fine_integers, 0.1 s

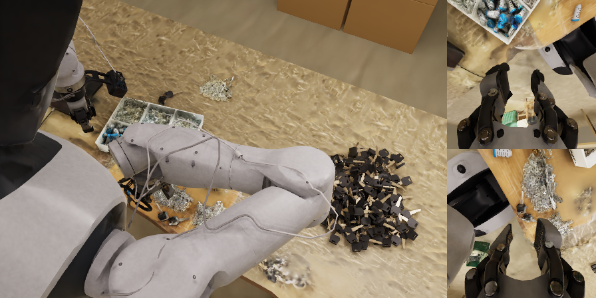R 252 -23 106, 12 10 -99, 88 -47 6, 35. L 315 220 170, 0 0 -100, -64 -77 0, 31. Camera -100 -399 1005, 50 27 -82, 47 -88 0
25154,-2338,10648,-26683,-15982,-2326,3523,31475,22032,17043,29525,-10733,30,3131

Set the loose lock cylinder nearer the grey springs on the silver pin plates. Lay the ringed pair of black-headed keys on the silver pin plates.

done
